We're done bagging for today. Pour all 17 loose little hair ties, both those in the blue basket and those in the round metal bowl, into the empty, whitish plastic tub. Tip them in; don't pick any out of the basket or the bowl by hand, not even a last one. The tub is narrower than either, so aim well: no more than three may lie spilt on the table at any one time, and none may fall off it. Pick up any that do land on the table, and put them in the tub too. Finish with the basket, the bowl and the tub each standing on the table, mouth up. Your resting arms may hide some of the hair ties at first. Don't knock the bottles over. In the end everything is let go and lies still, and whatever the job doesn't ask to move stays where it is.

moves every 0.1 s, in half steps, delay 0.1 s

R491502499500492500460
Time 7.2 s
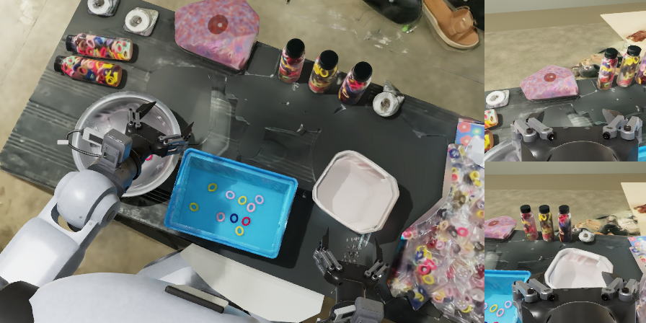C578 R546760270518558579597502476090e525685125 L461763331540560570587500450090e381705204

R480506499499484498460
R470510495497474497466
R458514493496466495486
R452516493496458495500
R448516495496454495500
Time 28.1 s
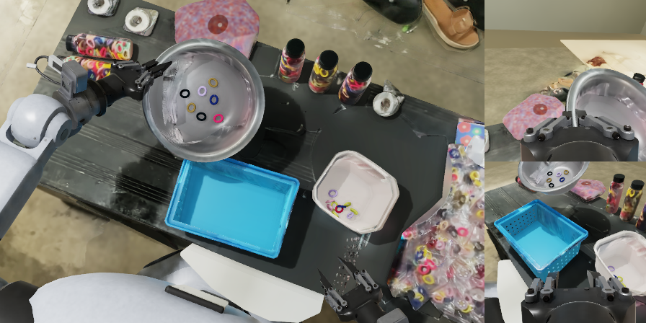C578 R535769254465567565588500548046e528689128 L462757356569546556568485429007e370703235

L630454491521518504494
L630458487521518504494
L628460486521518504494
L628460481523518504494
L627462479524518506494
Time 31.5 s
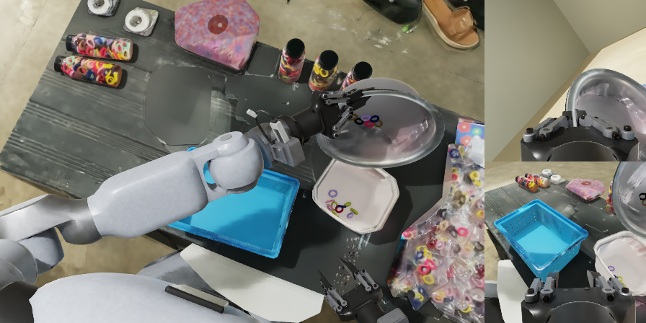C578 R535769254465567565588500548046e528689128 L557735330587514548531559426007e407716261

L498498451521504498494
L499498453520504496494
L496500457520504496494
L495506455518504497494
L493506455520504496494
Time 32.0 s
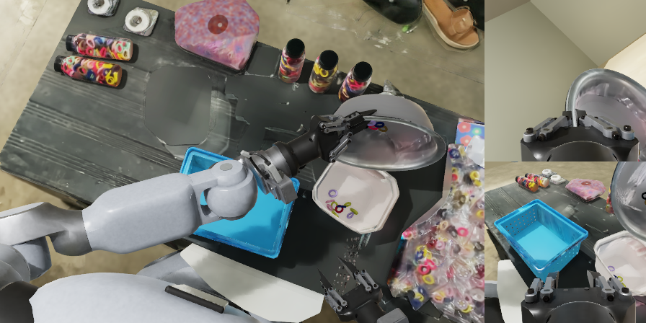C578 R535769254465567565588500548046e528689128 L556732318589501546531572438007e403715258

L493504455520504496494
L493506455519504499494
L492506454518504497494
L490504454520504496494
L490510454518504497494
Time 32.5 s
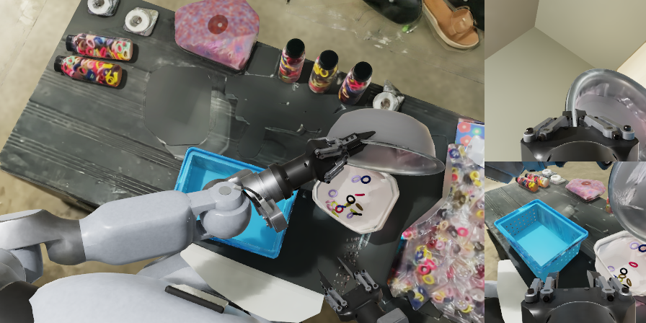C578 R535769254465567565588500548046e528689128 L554731308590489542532581452007e401715256

L490510459518504497494
L494510474510502498494
L497510493
L499506498
L501504497
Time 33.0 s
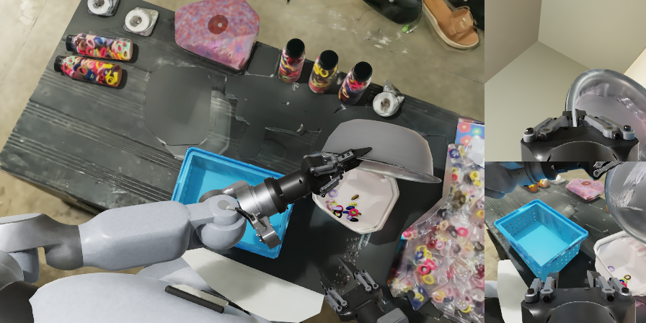C578 R535769254465567565588500548046e528689128 L553732302591483539533585459007e400715255

L501502497
hold
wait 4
L482498509493498503494
L465496520486498503494
L434490539477494503494
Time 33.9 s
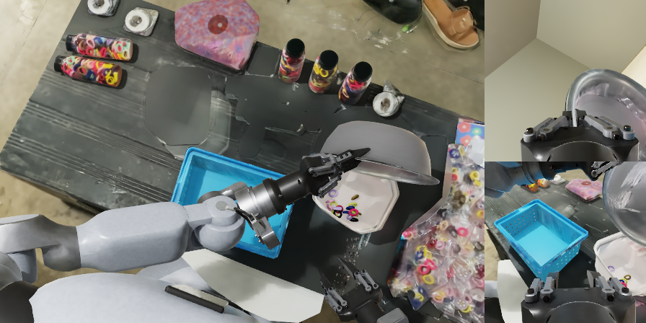C578 R535769254465567565588500548046e528689128 L551733302591486540533584456007e397715255

L415486551471492503494
L400486553467490503494
L395484555466490501494
L390488553466488501494
L388492553468488500494
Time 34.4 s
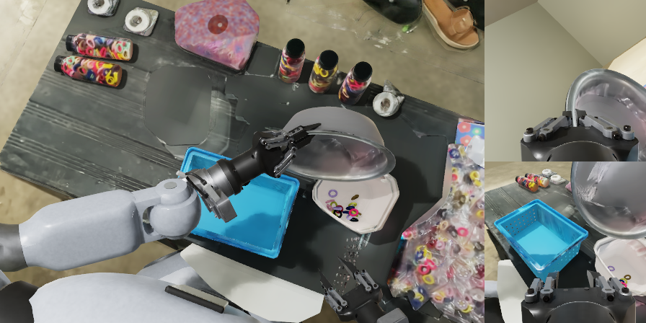C578 R535769254465567565588500548046e528689128 L528732315587502549535568436007e378706253

L390496548467488498494
L387500547467486498494
L388504543469486497494e432440480
L387508541469486497494e436436480
L385514541468486495494
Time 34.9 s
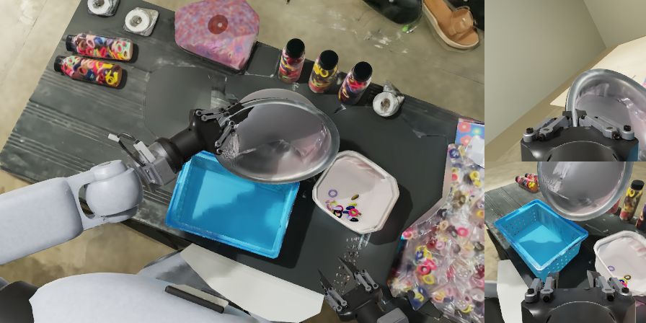C578 R535769254465567565588500548046e528689128 L499734327580517557546544423007e360691250

L386516539470486495494
L385522535470484495494
L386526533470484495494
L386532528470484495494
L384538529470482495494
